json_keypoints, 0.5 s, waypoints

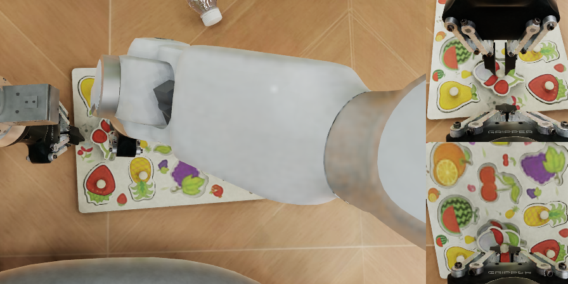R 436 -14 32, 0 13 -99, -100 4 1, 12. L 431 35 18, -1 -43 -90, -100 2 0, 0. Camera 300 -4 846, 15 -19 -97, -3 -98 18
{"right": {"points": [436.0, -29.5, 151.1, 451.9, -14.5, 32.0, 420.1, -13.2, 32.2]}, "left": {"points": [431.9, 86.8, 126.1, 421.2, 35.5, 17.7, 441.2, 35.1, 17.8]}}

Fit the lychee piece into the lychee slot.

{"right": {"points": [435.8, -33.6, 145.4, 449.7, -18.5, 26.4, 421.7, -17.4, 26.6]}, "left": {"points": [429.8, 88.6, 123.7, 418.4, 38.4, 14.8, 438.4, 38.0, 14.8]}}
